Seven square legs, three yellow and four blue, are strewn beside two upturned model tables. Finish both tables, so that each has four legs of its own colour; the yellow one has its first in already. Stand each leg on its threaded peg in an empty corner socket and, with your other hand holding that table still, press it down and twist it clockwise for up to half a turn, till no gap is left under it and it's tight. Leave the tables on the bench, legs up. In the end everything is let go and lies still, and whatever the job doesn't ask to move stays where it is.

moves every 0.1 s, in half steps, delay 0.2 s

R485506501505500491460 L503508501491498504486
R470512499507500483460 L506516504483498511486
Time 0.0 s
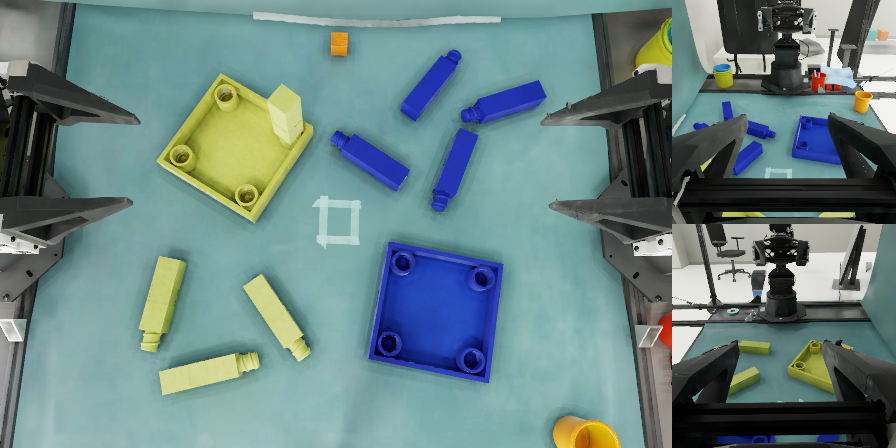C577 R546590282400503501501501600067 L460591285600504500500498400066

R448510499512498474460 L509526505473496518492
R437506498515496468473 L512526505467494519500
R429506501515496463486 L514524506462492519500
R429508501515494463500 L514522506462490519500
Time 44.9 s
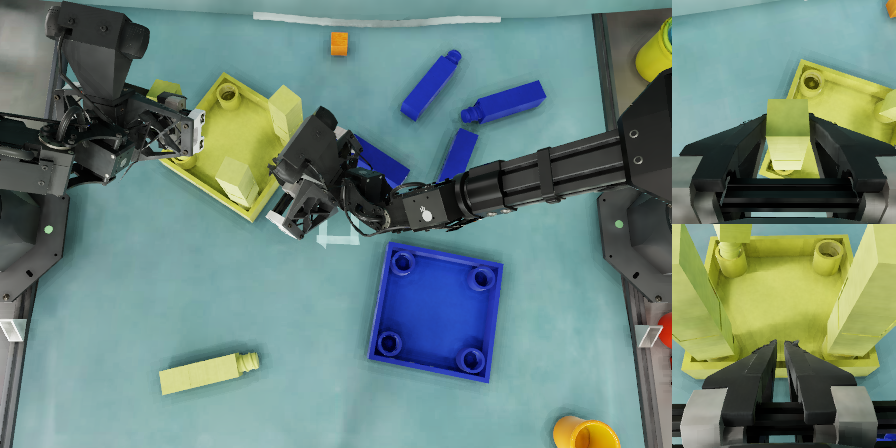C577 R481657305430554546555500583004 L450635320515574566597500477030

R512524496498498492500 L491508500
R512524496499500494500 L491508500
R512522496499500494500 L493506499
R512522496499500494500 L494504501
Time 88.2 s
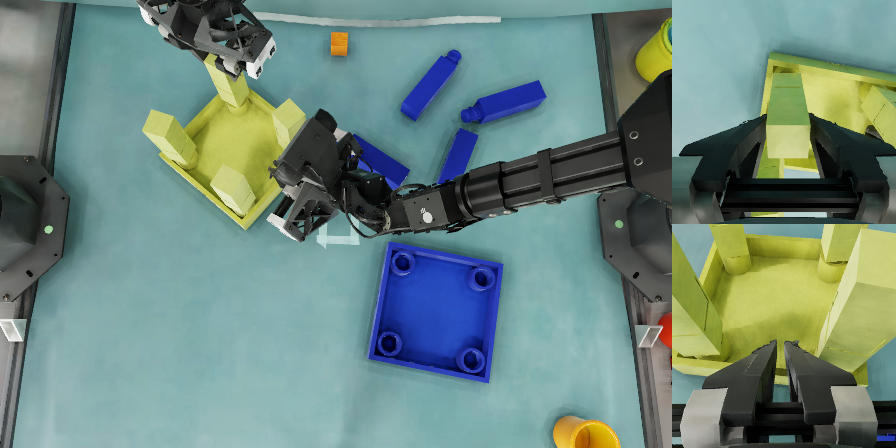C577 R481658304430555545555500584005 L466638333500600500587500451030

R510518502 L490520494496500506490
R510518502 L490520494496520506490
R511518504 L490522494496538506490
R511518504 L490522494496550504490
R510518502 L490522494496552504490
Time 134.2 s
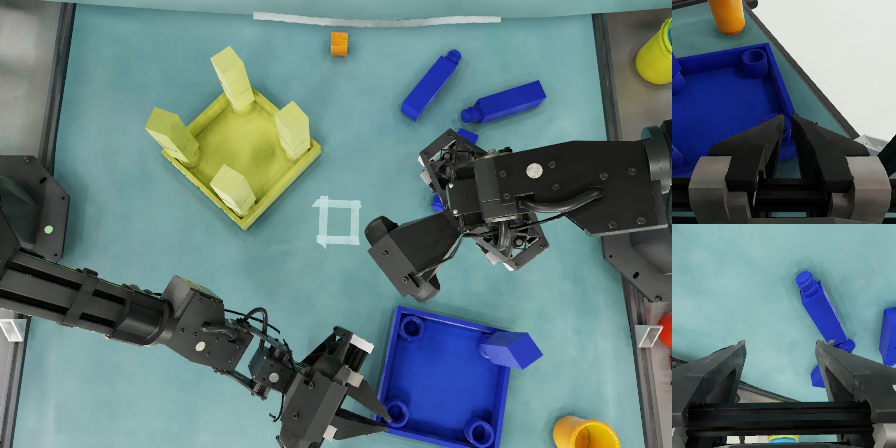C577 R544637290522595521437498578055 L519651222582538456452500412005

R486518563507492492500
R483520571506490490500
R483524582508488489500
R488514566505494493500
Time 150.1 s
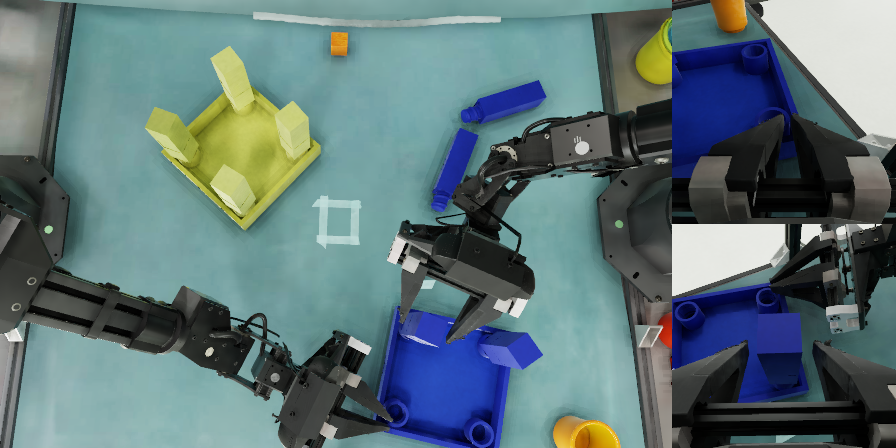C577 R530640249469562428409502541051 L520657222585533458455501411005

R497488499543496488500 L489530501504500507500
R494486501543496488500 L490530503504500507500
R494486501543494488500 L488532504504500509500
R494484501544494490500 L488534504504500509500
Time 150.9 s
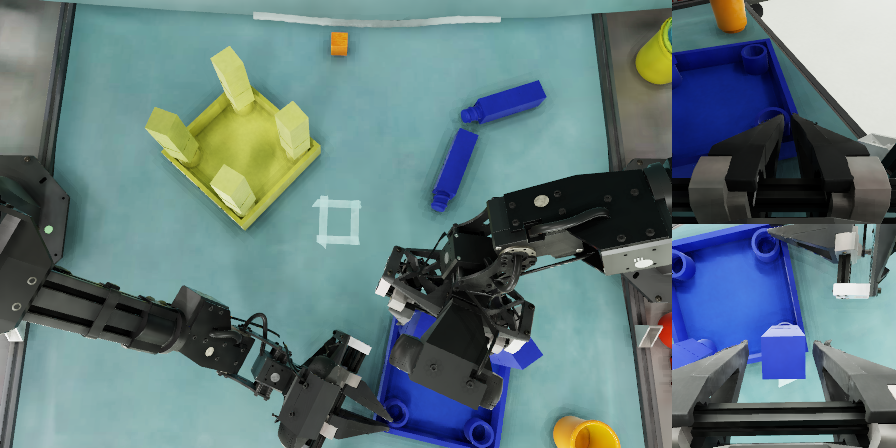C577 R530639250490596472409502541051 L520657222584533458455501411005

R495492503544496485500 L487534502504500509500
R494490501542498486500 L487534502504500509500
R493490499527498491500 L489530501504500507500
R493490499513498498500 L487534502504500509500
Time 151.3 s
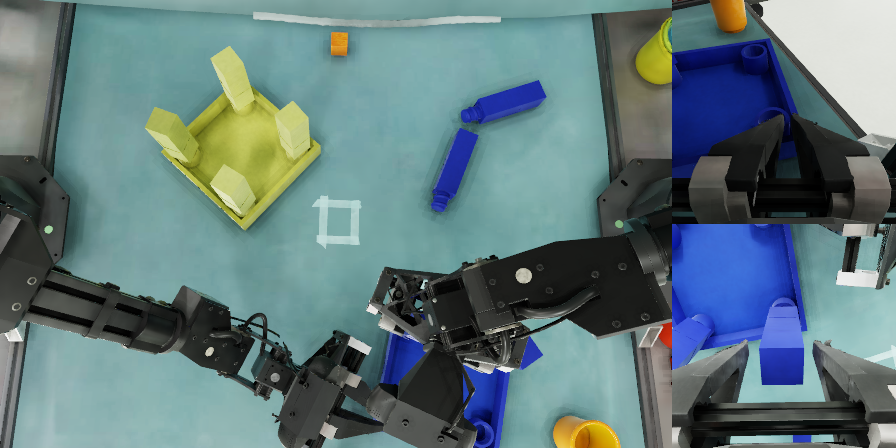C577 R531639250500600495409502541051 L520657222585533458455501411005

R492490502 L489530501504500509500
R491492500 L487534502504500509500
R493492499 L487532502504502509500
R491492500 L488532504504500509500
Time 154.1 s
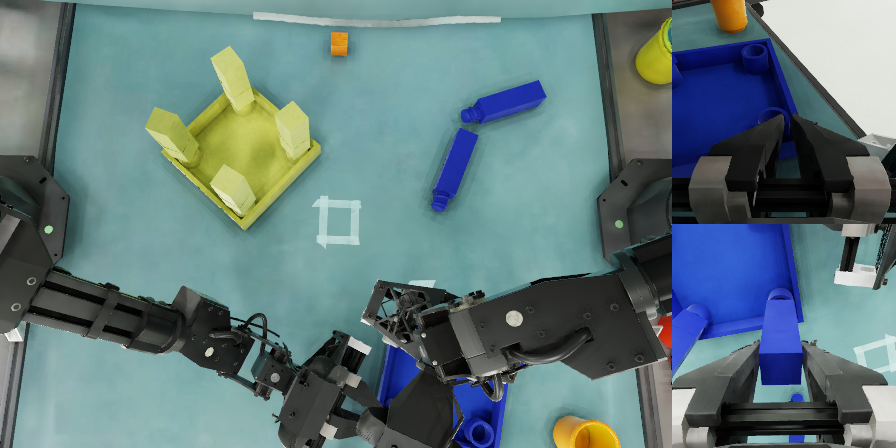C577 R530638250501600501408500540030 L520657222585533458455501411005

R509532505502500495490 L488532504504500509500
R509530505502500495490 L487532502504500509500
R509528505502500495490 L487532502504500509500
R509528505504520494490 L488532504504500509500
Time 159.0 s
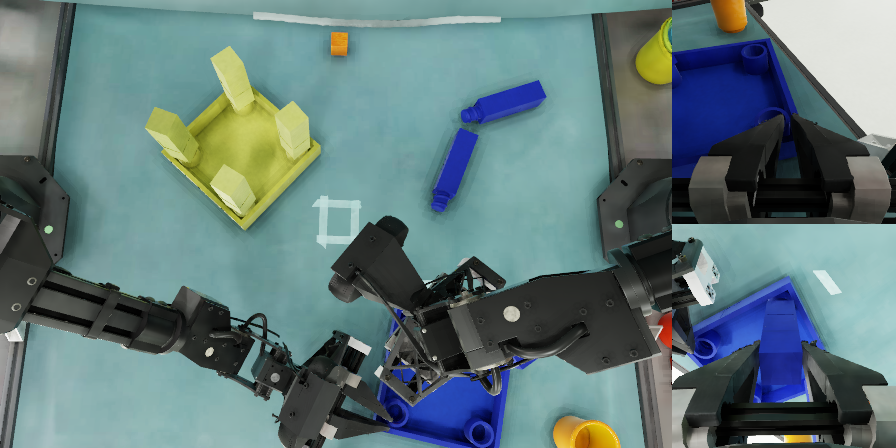C577 R529639249501600501565499576030 L520657222585533458455501411005

R510526506504498494490 L488532504504500509500
R509526505504500494490 L488530504504500507500
R510526506504498494490 L487534502504502509500
R510528506504498494490 L490530503504500507500
R510526506504498494490 L489532501504500509500
R510528506504498494490 L488532504504500509500
R510526506504498494490 L488532504504500509500
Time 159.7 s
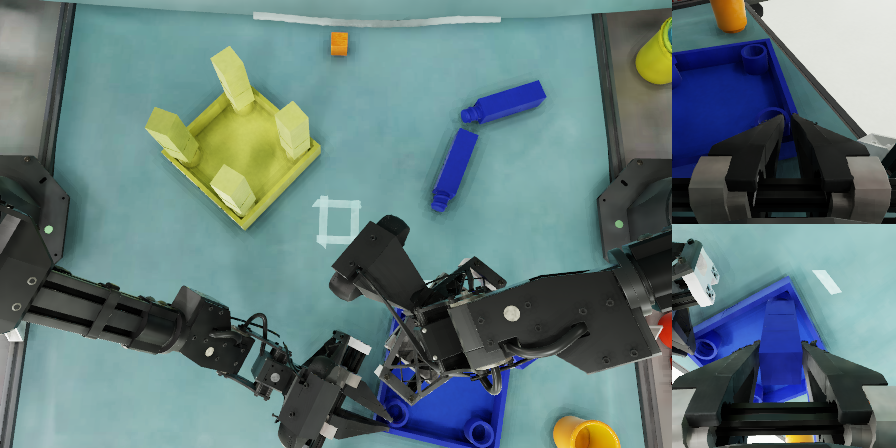C577 R529639249501600501566499575030 L520657222585533458455501411005

R511526504504498494490 L488532504504500509500
R510528506504498494490 L487530502504500507500
R510526506504498494490 L488534504504500509500
R510526506504498494490 L490532503504500509500
R511526504504498494490 L490532503504500507500
R510526506504498494490 L488532504504500509500
R510528506504510494490 L488532504504500509500
R511530504504522494490 L488532504504500509500
R511528504504532494490 L487532502504502509500
R511526504504538494490 L488532504504500509500
R511526504504542494490 L487532502504500509500
R511526504504542494490 L488532504504500509500
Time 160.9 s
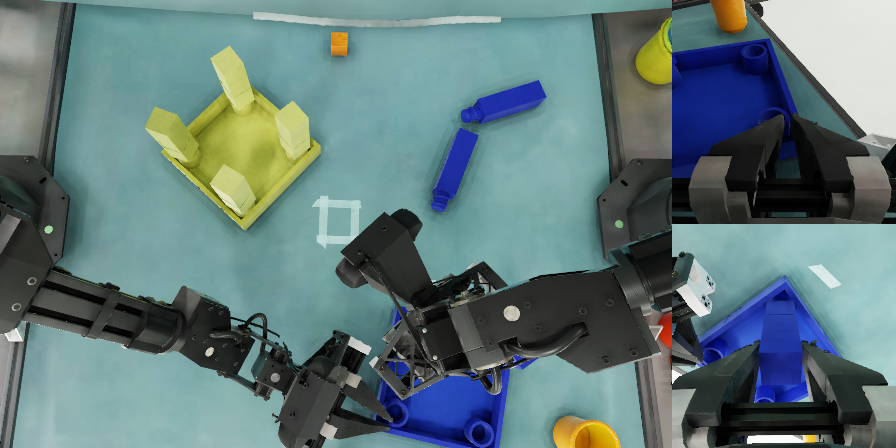C577 R528640249501600501581499559030 L520657222584533458455501411005

R511524504504540494490 L488532504504500509500
R511522504504540494490 L487532502504500509500
R512522505504524494490 L488532504504500509500
R512524505504510494490 L487532502504500509500
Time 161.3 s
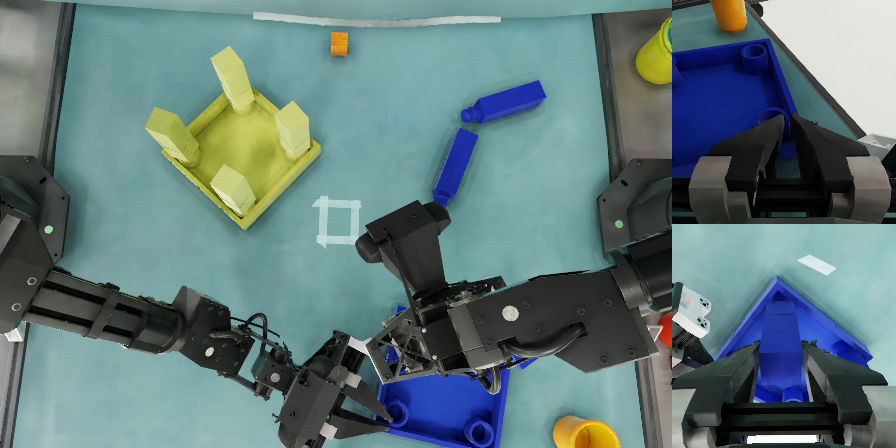C577 R528640249501600501593499537030 L520657222585533458455501411005

R511524504504502494490 L488532504504500509500
R511522504504500494490 L488532504504500509500
R512522505504500494490 L488532504504500509500
R512522505504500494490 L488532504504500509500
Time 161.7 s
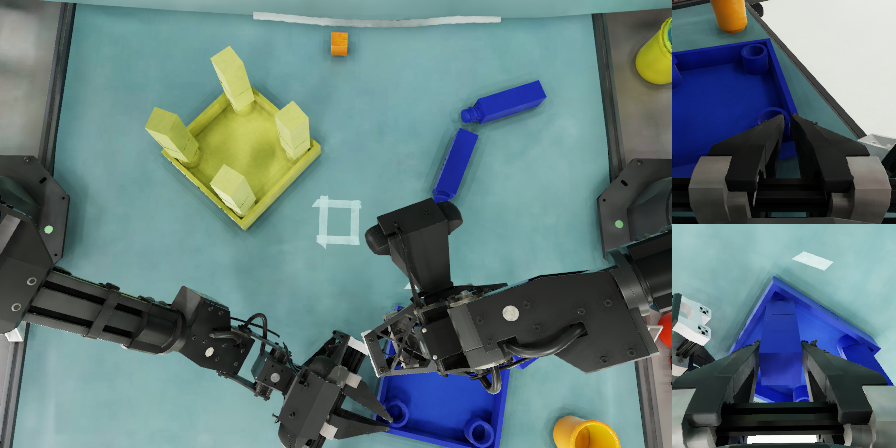C577 R528640249501600501594499534030 L520657222585533458455501411005

R512522505504500494490 L488532504504500509500
R512522505504498494490 L488532504504500509500
R512522505504498494490 L488532504504500509500
R511522504504500494490 L488530504504500507500
R512522505504498494490 L488532504504500509500
R512522505504498494490 L490530503504500507500
R511522504504500494490 L488532504504500509500
R511524504504510494490 L488534504504500509500
R509524505504522494490 L488530504504500507500
R511524504504542494490 L488532504504500509500
R509524505504556494490 L488534504504500509500
R511524504504562494490 L490532503504500507500
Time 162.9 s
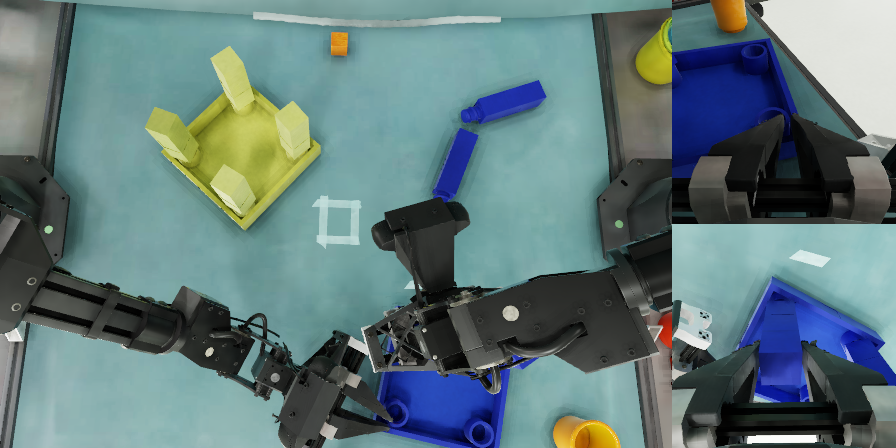C577 R528640249501600501598499520030 L520657222585533458455501411005

R509524505504562494490 L488532504504500509500
R511524504504538494490 L488532504504500509500
R511524504504516494490 L488534504504500509500
R511524504504504494490 L488532504504500509500
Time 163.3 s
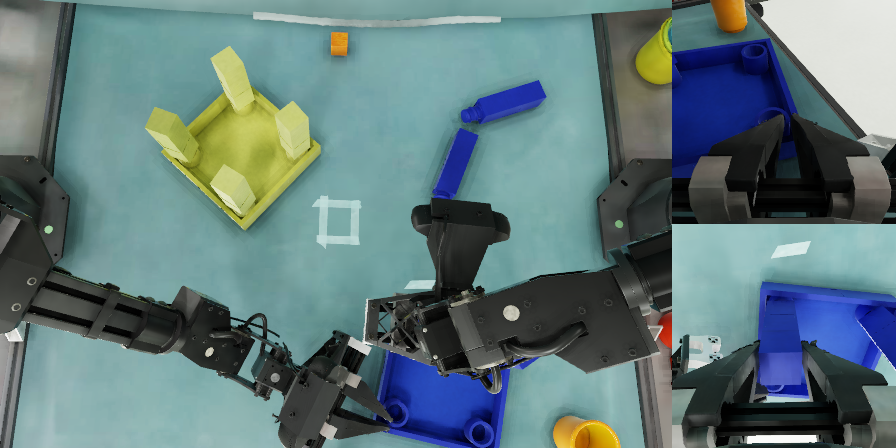C577 R528640249501600500599499483030 L520657222585533458455501411005

R512524505504500494490 L488532504504500509500
R512524505504500494490 L488532504504500509500
R511524504504500494490 L487532502504502509500
R511524504504500494490 L488532504504500509500
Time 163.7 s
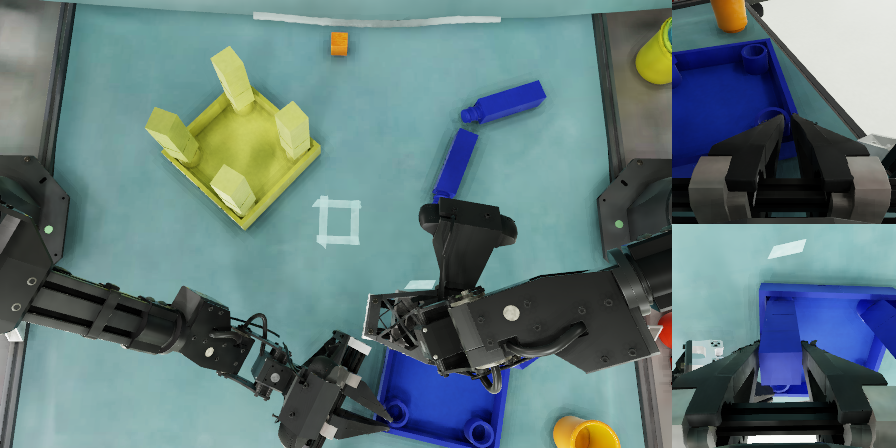C577 R528640249501600500598499482030 L520657222585533458455501411005

R511524504504500494490 L488532504504500509500
R511524504504500494490 L487532502504500509500
R512524505504498494490 L487532502504500509500
R511524504504500494490 L488532504504500509500
R511524504504498494490 L488532504504500509500
R511526504504498494490 L488532504504500509500
R511526504504498494490 L487530502504500507500
R512524505504498494490 L488530504504500507500
R511524504504510494490 L488532504504500509500
R511524504504524494490 L490532503504500509500
R509524505504544494490 L490532503504500507500
R511526504504556494490 L488530504504500507500
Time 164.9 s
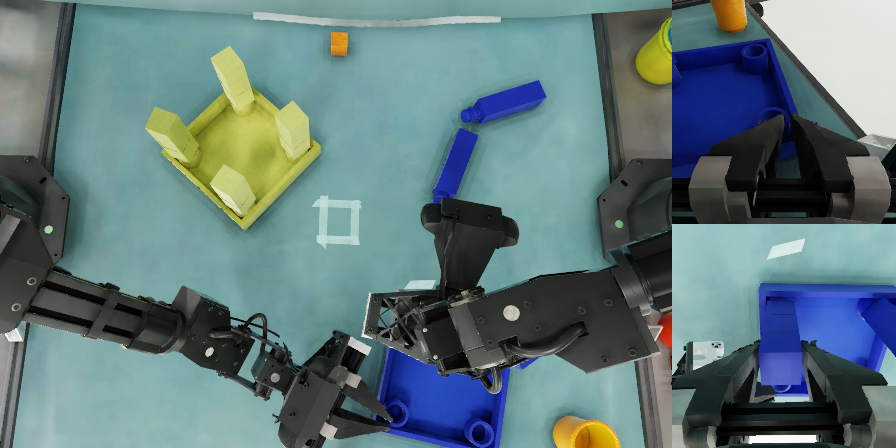C577 R528640250501600500597499476030 L520657222585533458455501411005

R511524504504562494490 L488534504504500509500
R511524504504566494490 L488532504504500509500
R510524506504544494490 L490530503504500507500
R510524506504522494490 L488532504504500509500
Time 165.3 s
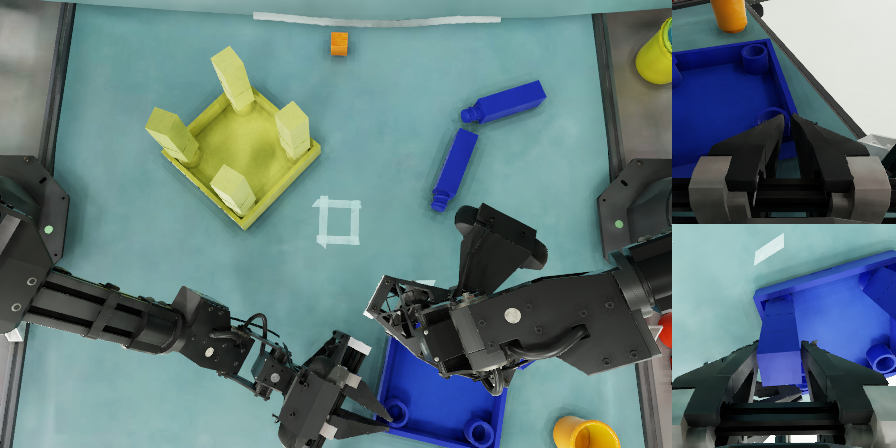C577 R528640249501600501581500442032 L520657221585533458455501411005

R508522507504510494490 L488532504504500509500
R510524506504508494490 L489534505504500509500
R510522506502506495490 L488532504504500509500
R510524506504504494490 L488534504504500509500
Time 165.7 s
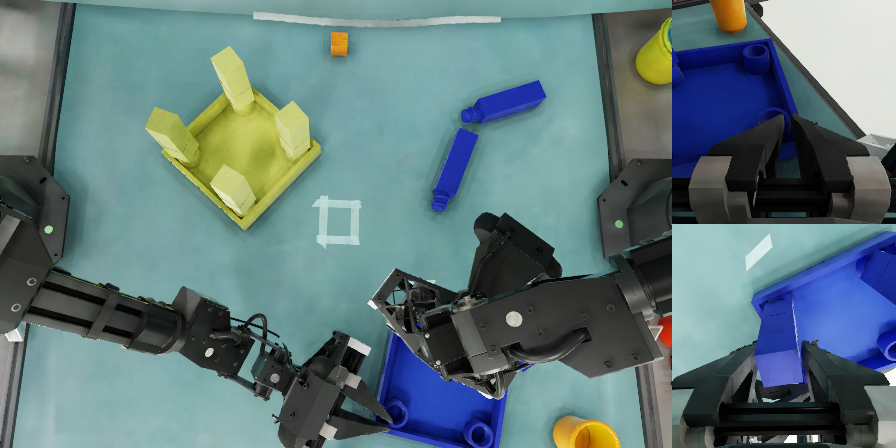C577 R528641249501600501578500437032 L520657221585533458455501411005

R508524507504502494490 L489530505504500507500
R510524506501502493490 L488530504504500507500
R508524507504502494490 L489532505504500509500
R508522507504502494490 L489532501504502509500
R510522506502502495490 L491532504504500509500
R508524507504502494490 L489530505504500507500
R508524507504502494490 L489532505504500509500
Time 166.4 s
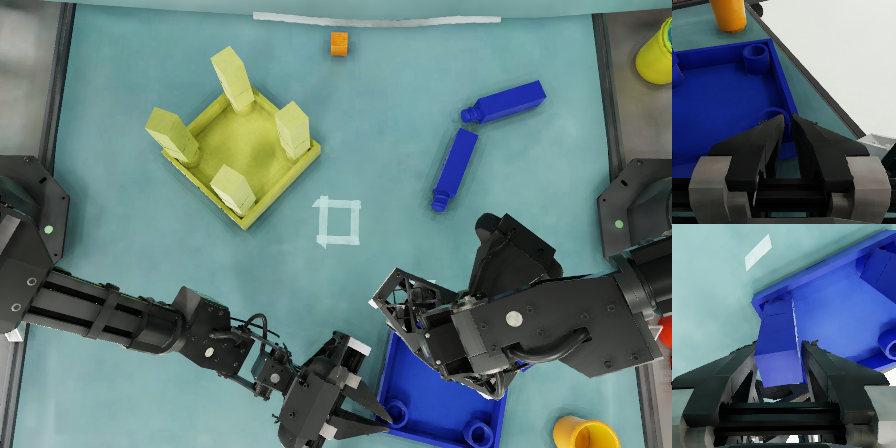C577 R528641249501600501577500437032 L520657221584533458455501411005

R510524506503502492490 L488532504504500509500
R506514504503502492525 L490532503504500507500
R500504500504502494525 L489530505504500507500
R498486501502502495517 L495514503503500505500
R501472502 L499496503501500502500
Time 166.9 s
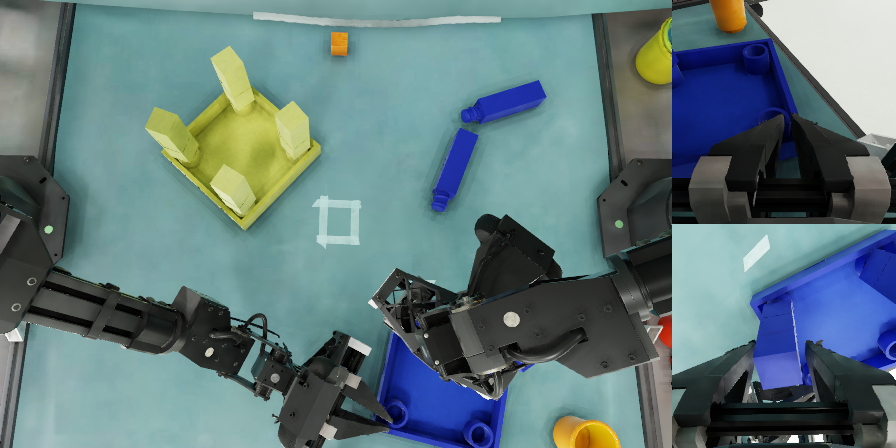C577 R528641249502600501577499436054 L520657221584533458455501411005

R503450505 L498478501
R502430504 L499460503
R514440529499504503500 L492456520507494505500
R531460554496510506500 L487450533514490506500
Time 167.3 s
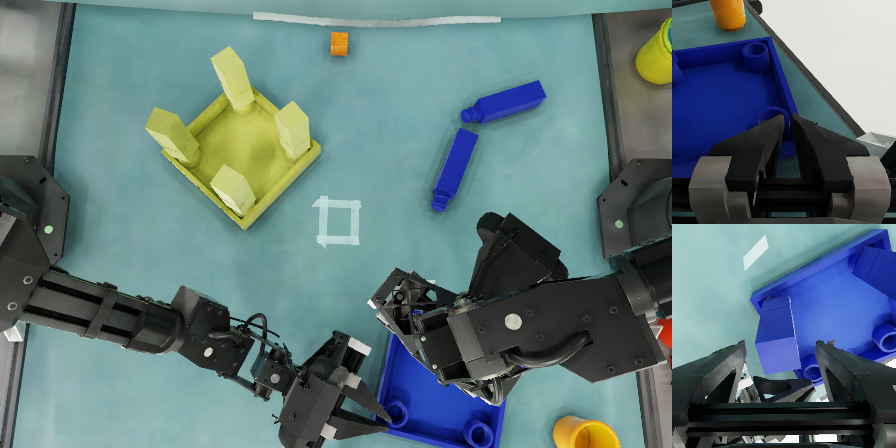C577 R528632249503600501576498436055 L519656222583537458455502411005

R542478575496512504500 L484450544518486509500
R533492557498508501500 L487462529512490505500
R533508557498508501500 L491462536512494510500
R538518564497508504500 L491460549515494513500
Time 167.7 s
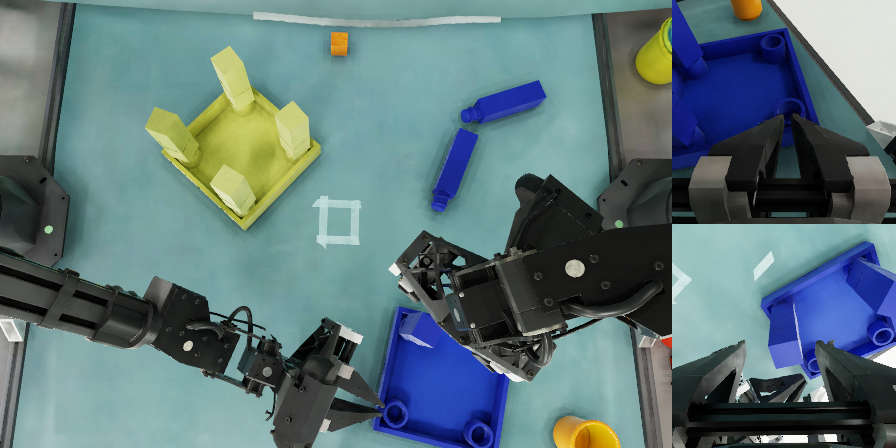C577 R532627258499600498572499430055 L516651228583545467460508409005

R542520577496512504500 L491452563519494515500
R530516561498510501500 L496460551512494510500
R531522558498508501500 L503464556510496511500
R536528560496508502500 L507464568512500514500
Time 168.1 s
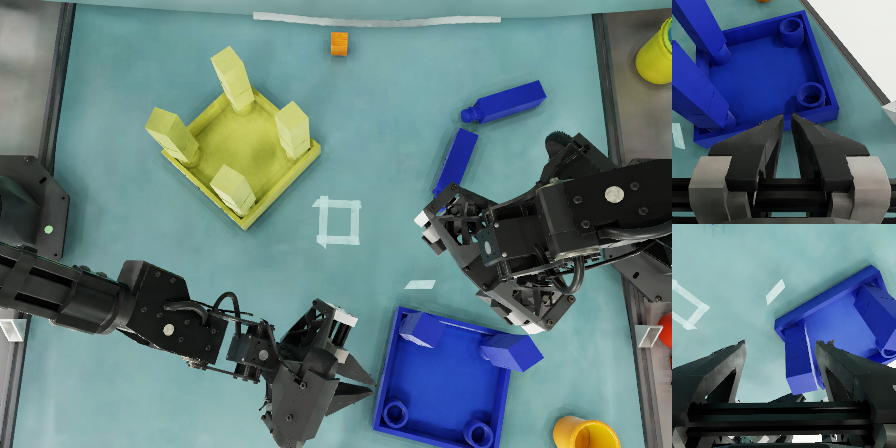C577 R538629269494600495567500426055 L513647237578557474460515410005

R539530574496512502500 L511458581515500517500
R530524557498510501500 L518456563510500511500
R532528556498508501500 L524462553507502505500
R523522533 L523466533503506501500
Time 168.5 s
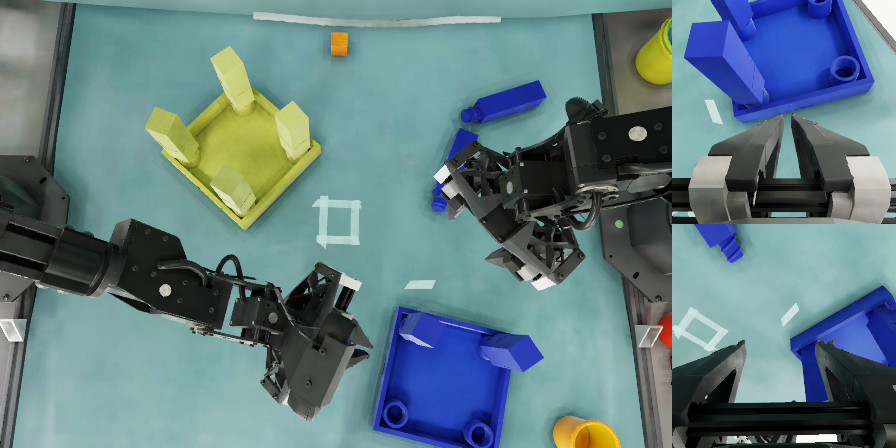C577 R542631279490599493562501422055 L513645249570568479457517411005

R527526547497508499500 L531462545498508505500
R534532559497508499500 L540460563495506509500
R530528552497508499500 L537462557495504507500
R533530557496510500500 L543474550493510504500
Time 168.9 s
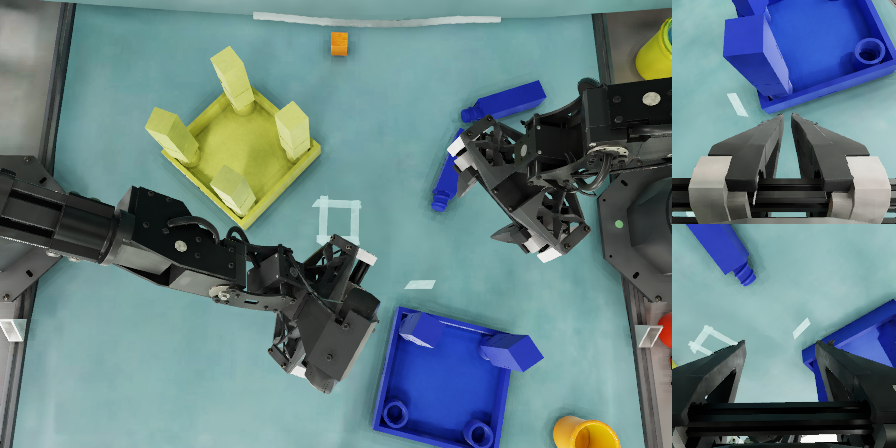C577 R545634286487599492560501420055 L516643255565572477450518415005

R538534559496510500500 L551482540490520503500
R543538573494514501500 L558488541487524504500
R534532550496510500500 L546486535488514504500
R533532548496510500500 L543492519487512500500
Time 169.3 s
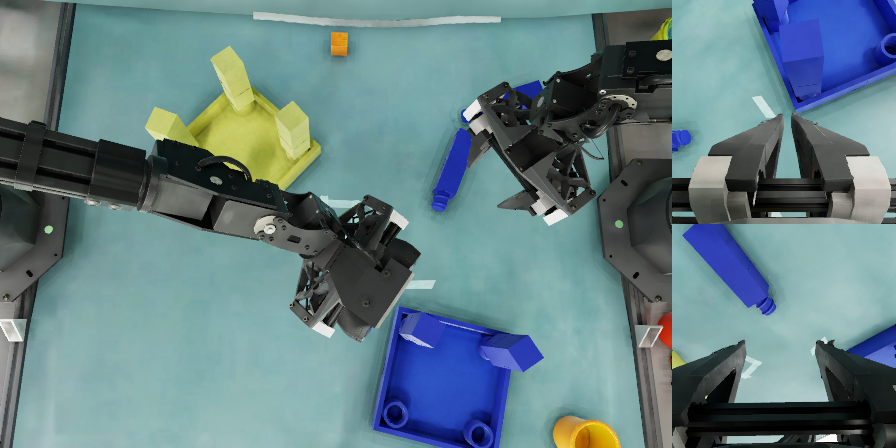C577 R550637297483598491554501416055 L523641263559574467440513421005

R535534554496510500500 L549494500486520494500
R543538570494514501500 L553498494483524493500
R535532549496510500500 L541492502486514494500
R536534545493510499500 L541494498483512493500
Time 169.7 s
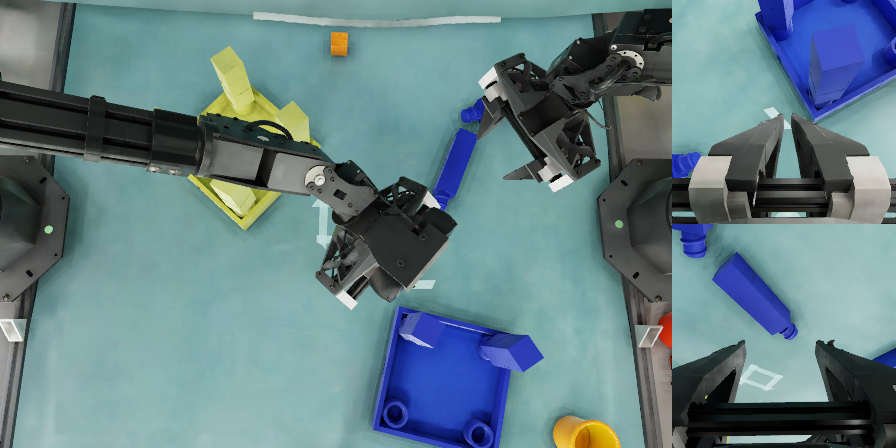C577 R554640307478597490548502412055 L529643265554572455431507428005

R537538549493508499500 L546496489482518491500
R543542566492514502500 L549502482480522492500
R536534545493510499500 L539494489485514492500
R535536543493510499500 L539496483482516491500
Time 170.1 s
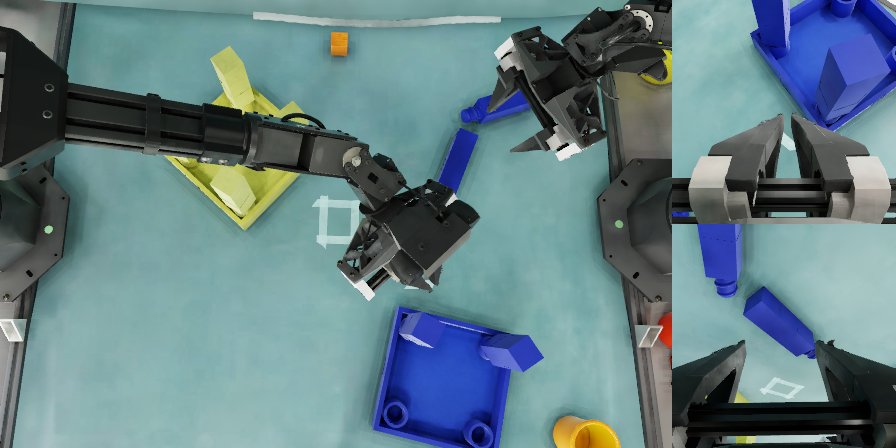C577 R560644319473596491541503409055 L536646263549566443423502436005

R536538545491510500500 L541498480479520488500
R537538549492512502500 L540496478479522488500
R533532544492510502500 L537496480479522488500
R528530533492508502500 L531492478480524487500
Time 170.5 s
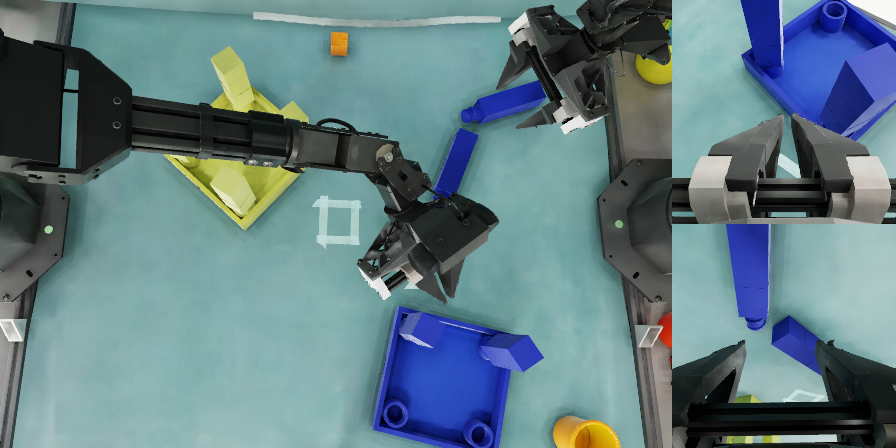C577 R564648328470595491536502407055 L541650259543558431415499447005

R523526529492506502500 L528488480480522487500
R516518519496504500500 L522484489487514491500
R509512509 L517482489487514491500
R503510501 L513482487486514489500
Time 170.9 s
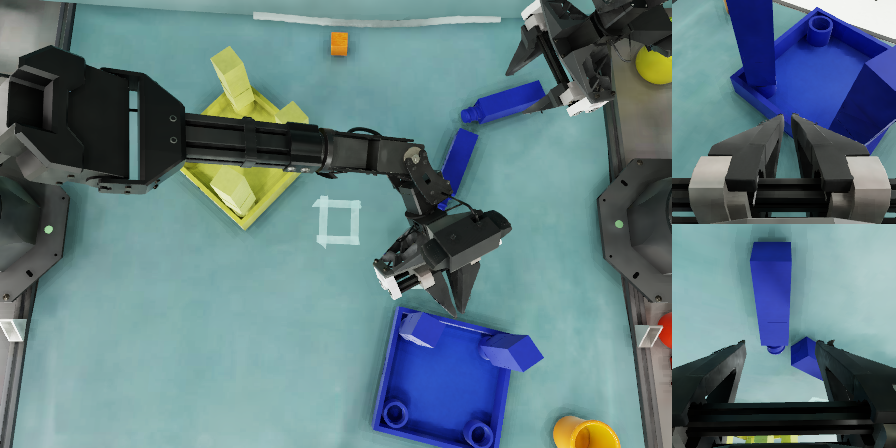C577 R567650332468594490532501405055 L544653255536551422410497456005

R502510499 L511482486486514489500
R504510498 L510480488488512490500
R504506498 L510476488488512488500
R502504499 L507478488488512488500
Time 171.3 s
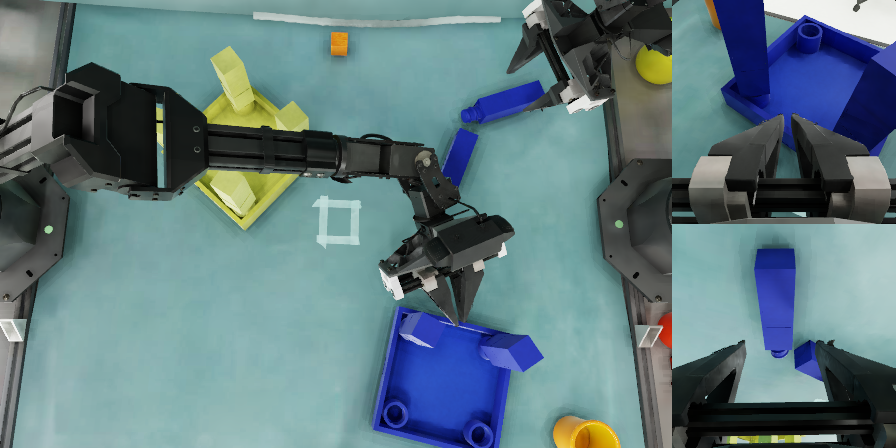C577 R568651332468594489532500405055 L544654252530545416406497465005

R502504499 L506480486488512490500
L506476490491508491500
L507474492494506492500
L508470498494502492500
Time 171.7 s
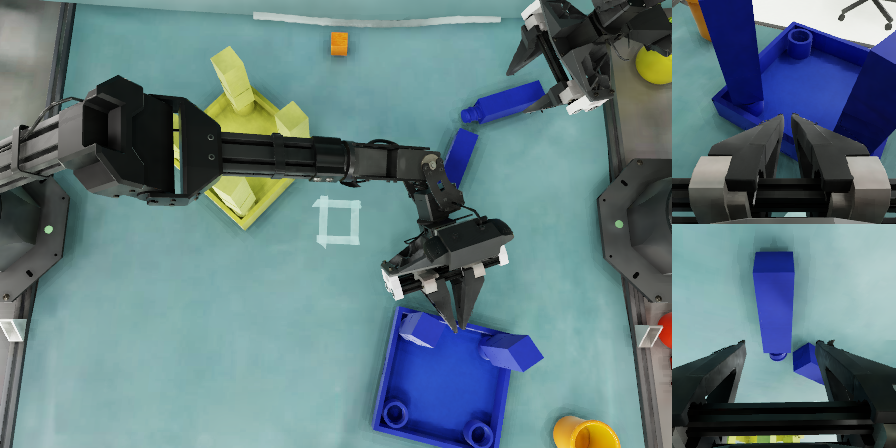C577 R568651332469594489532499405055 L544655250526540412404498471005

L508472498495502494500
L508472498496500493500
L505474497497500495500
L506476499
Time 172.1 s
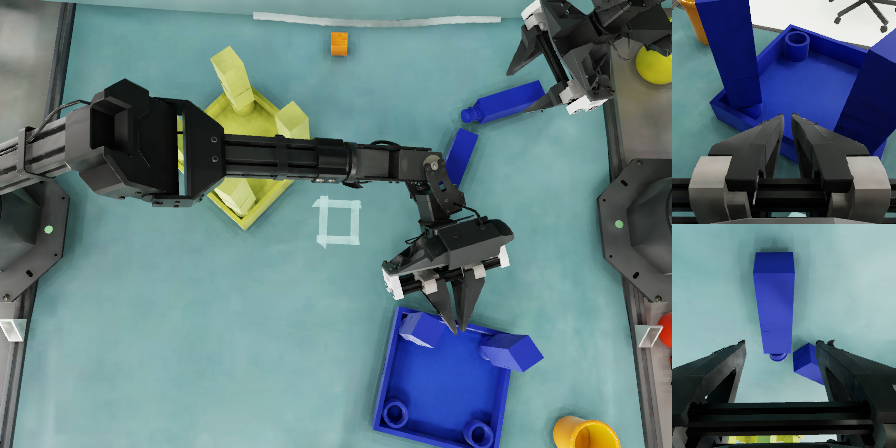C577 R568651332469594489532499405055 L544655250526539412404498471005

L504480500
L505480502
L502484499
L502488499
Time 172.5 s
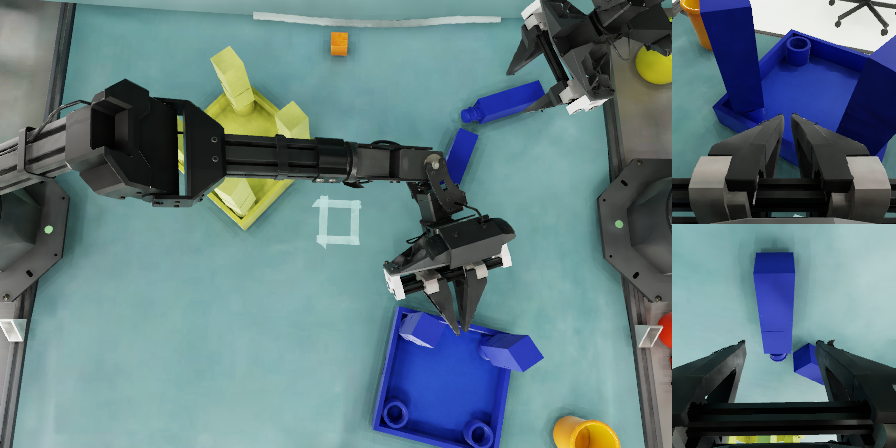C577 R568651332469594489532499405055 L545654250526538411404499471005

L503488501
L502490499
L503492501
hold
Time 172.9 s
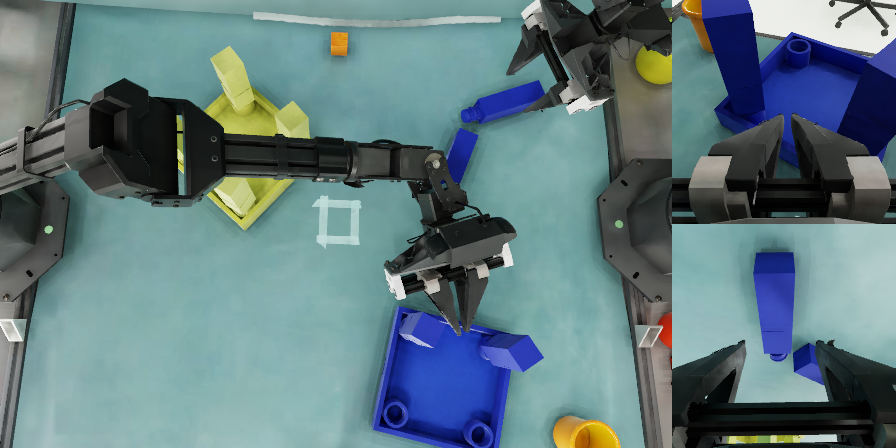C577 R568651332469594489532499405055 L545653250526538411404499471005

hold
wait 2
R500518500
R503534501
R504540500497502499500
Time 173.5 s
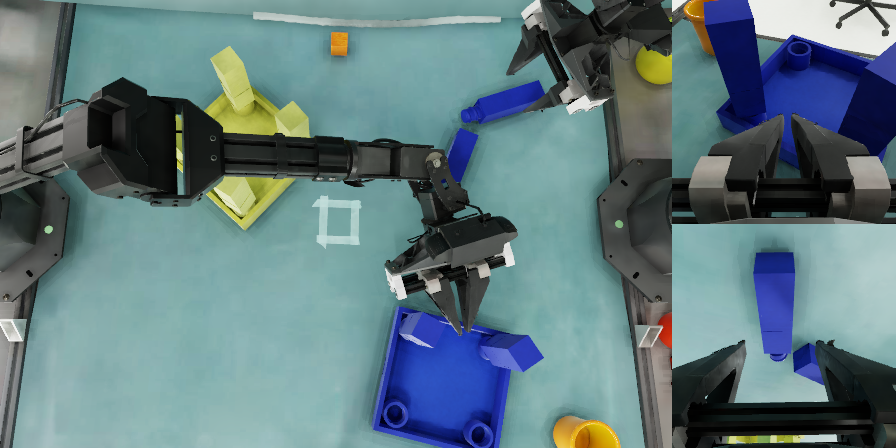C577 R567653333468594489533500406055 L545652250526538411404500471005

R509540496
R509526496
R507522496
R507522492
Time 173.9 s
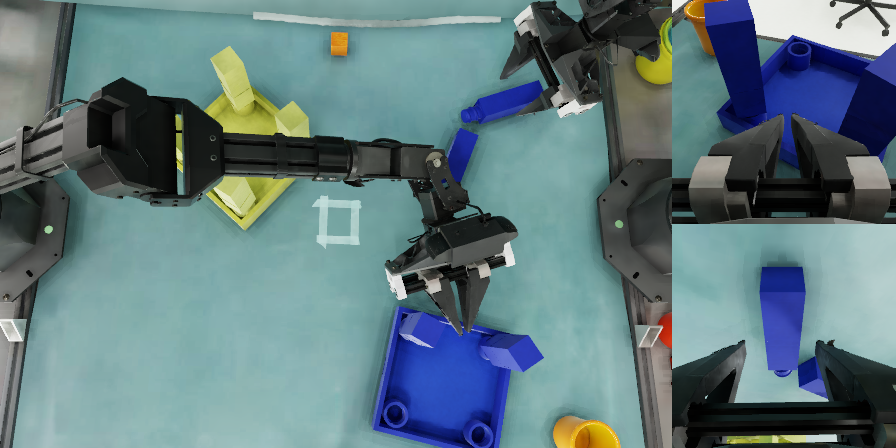C577 R568658334468594489532500405055 L545652250526538411404500471005

R507522492
R508522494
R507522492497504499500
R510522493
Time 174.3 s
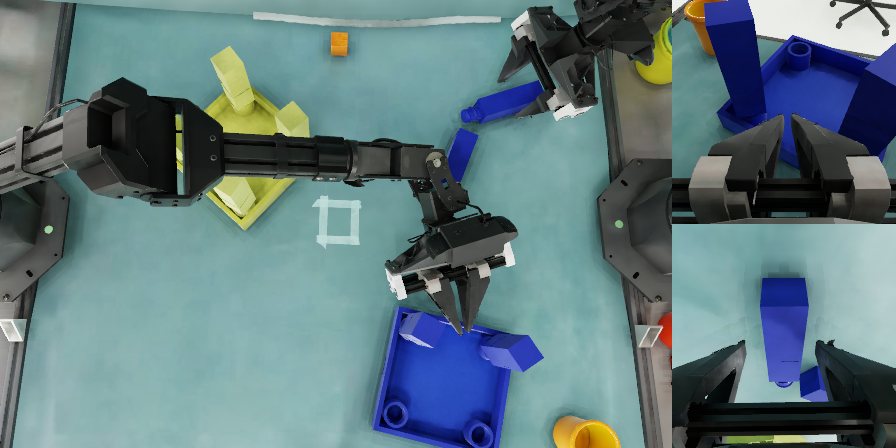C577 R568660334468594489532500405055 L545652250527538411404500471005

R509516491
R507510492
R506508490
R506506490
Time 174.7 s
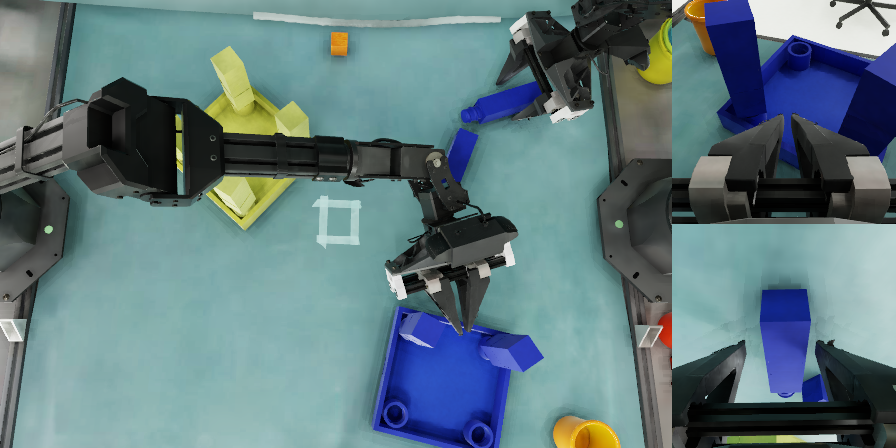C577 R568662335468594489531499405055 L545652250527538411404500471005

R506506490
R506506490
R505504493
R503502496
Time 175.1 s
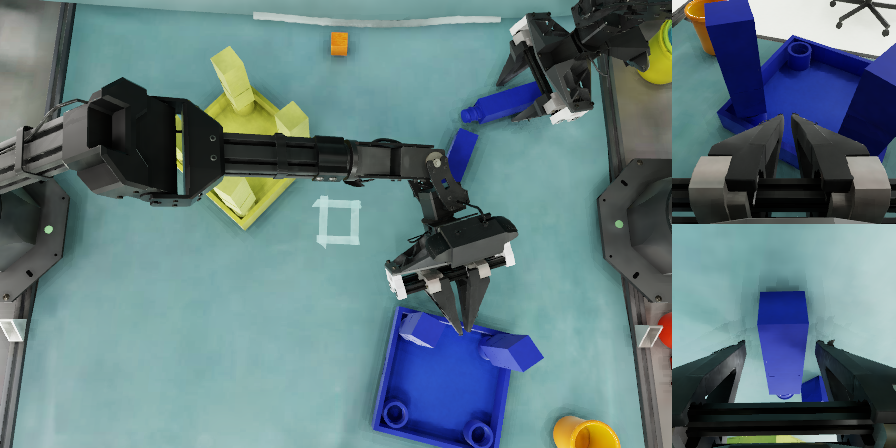C577 R568663334468594488531499405055 L545652250527538411404500471005

hold
hold
hold
hold
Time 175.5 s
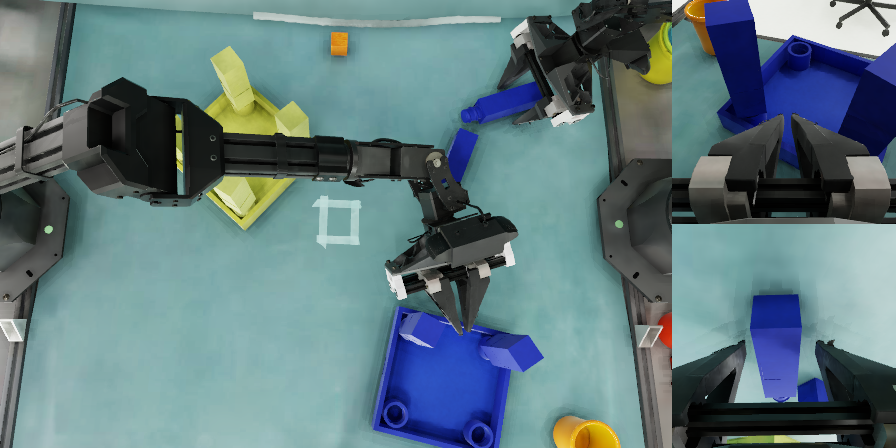C577 R569663333468594488531498405055 L545652250527538411404500471005

R500498500500500500461
R499500498500500500461
R500498500500500500475
R500498500500500500487
R500498500500500500488
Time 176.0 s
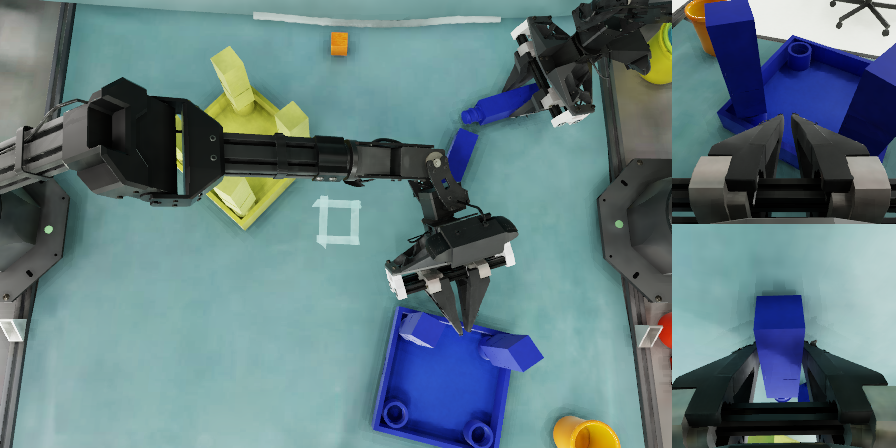C577 R569663333468594488531498405030 L545652250527538411404500471005

R498498501500500500488
R491472500504492500490 L500510500
R484446499504486500490 L501518502
R472424498512474501490 L500522500499500498500
R461416497516466501490 L499526498
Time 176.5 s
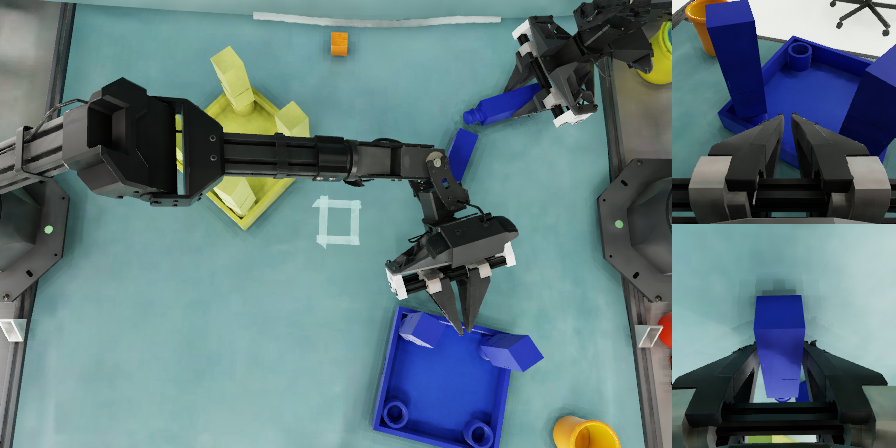C577 R568659332470594487535499406030 L545651250527538411404501471005

R465430497515470499490 L497528499
R464428495517468498490 L496538500
R466422494520466499490 L495546498
R470436497516474501490 L496544500
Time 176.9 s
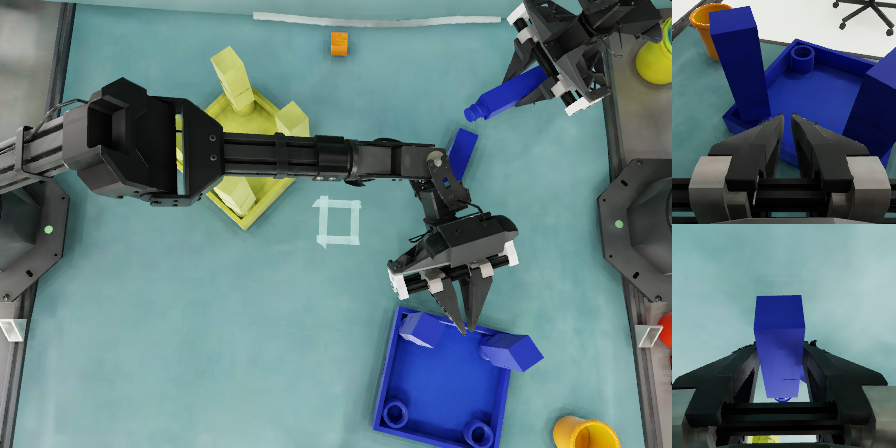C577 R564647331473596489552505415030 L546652250528537411404503471005

R471436494518472500490 L492546502
R468428489523468497490 L490546503
R471440492520474499490 L490546503
R470438488521472498490 L487550504499498507500
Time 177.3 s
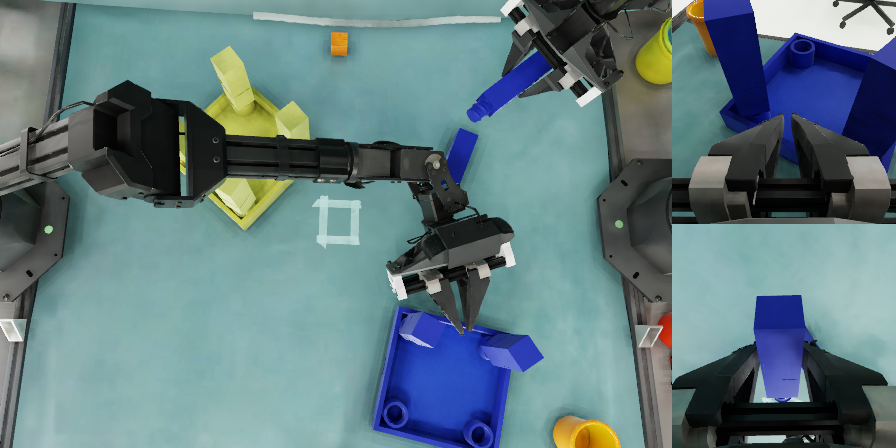C577 R561638329477597493565510424030 L546653250528537411404504472005

R469430486526470498490 L487554504499498507500
R460420477530464498490 L487548506500500509500
R458418474534462501490 L489540505499500507500
R455422473535464503490 L489538505499500507500
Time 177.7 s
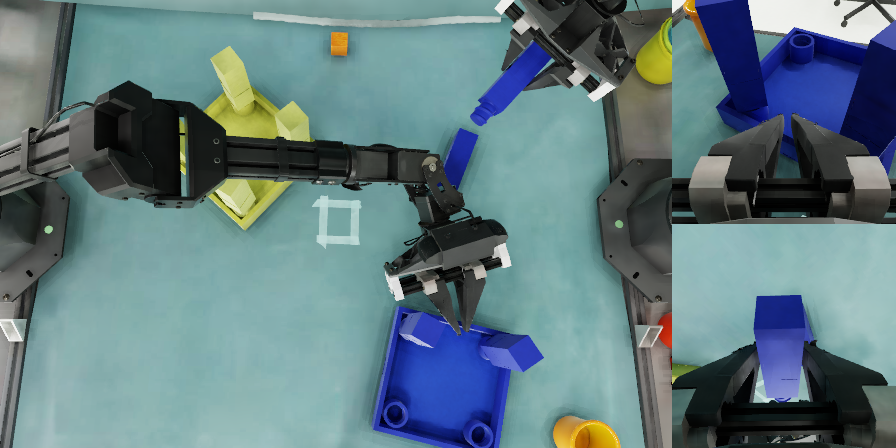C577 R556627325480598504579518442030 L545656250528537411404504471005

R453426472536464505490 L492534506499498507500
R444430467534464506490 L491536504499500507500
R438432464535464507490 L490536503499500507500
R431438460531462509490 L491532504499500507500
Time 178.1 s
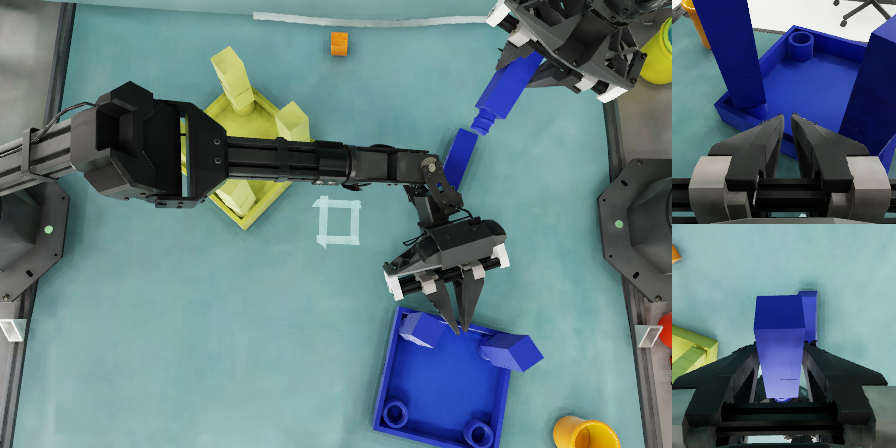C577 R550618319478596516588526461030 L545657250528537411404503471005

R428442458529462510490 L493530504
R444456472522474509490 L493526504
R439464467520476508490 L493526504504500504500
R432468462519474506490 L493528504504500504500
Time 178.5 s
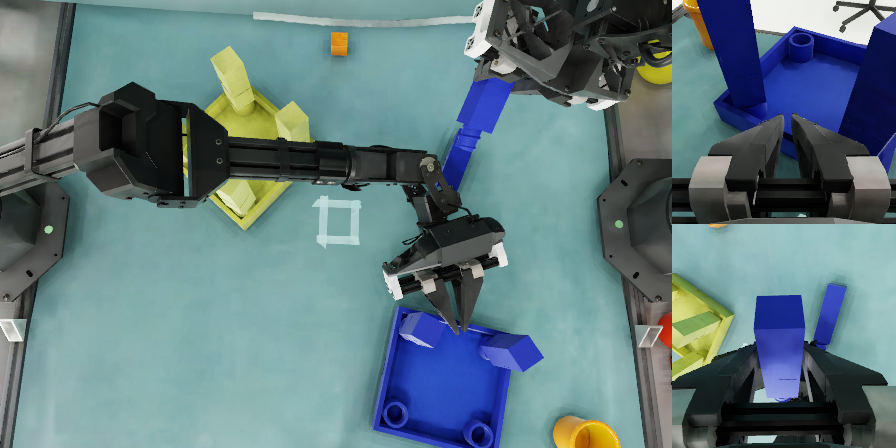C577 R541610312471592525593533485030 L545657250528535411404502471005

R433468459519472506490 L493526504504500504500
R431472454517472507490 L493526504
R427474451517472507490 L493524504
R425476448517472507490 L493524504
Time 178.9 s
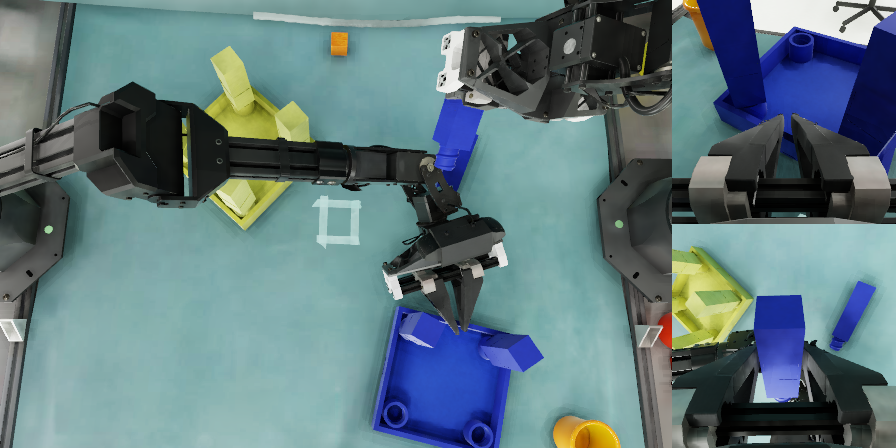C577 R532607306466589529594535502030 L545657250528535411404502471005

R427480442519472506490 L493524504
R430486439519472506490 L493526504504500504500
R430488434519470506490 L493524504
R448486454512480505490 L493524504
